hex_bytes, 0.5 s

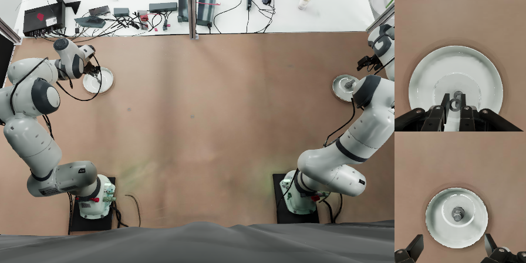R 913 1125 743, 0 100 0, 100 0 3, 87. L -616 1224 781, 0 98 17, 100 0 3, 18. Camera 1309, 0 95 33, 100 1 0

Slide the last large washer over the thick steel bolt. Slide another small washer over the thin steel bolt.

8008008008008008000127F681E7FC800800800FFF
